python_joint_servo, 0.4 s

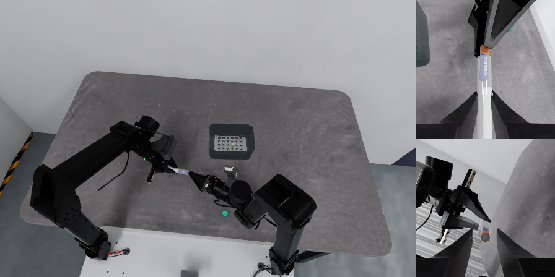R joints 42 104 19 87 -21 63, 247 12 138, 44 90 4, 40 -16 -90, 30. L joints -22 94 71 -56 37 74, 261 79 137, -11 -63 -77, -98 18 -1, 16. Camera -113 -47 942, 54 2 -84, 7 -100 3
right.servo_j([0.739, 1.811, 0.333, 1.527, -0.367, 1.106])
right.gripper.move(0.030)
left.servo_j([-0.387, 1.636, 1.245, -0.986, 0.651, 1.295])
left.gripper.move(0.016)

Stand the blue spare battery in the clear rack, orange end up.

right.servo_j([0.738, 1.809, 0.336, 1.515, -0.371, 1.113])
right.gripper.move(0.000)
left.servo_j([-0.387, 1.635, 1.244, -0.985, 0.652, 1.295])
left.gripper.move(0.000)
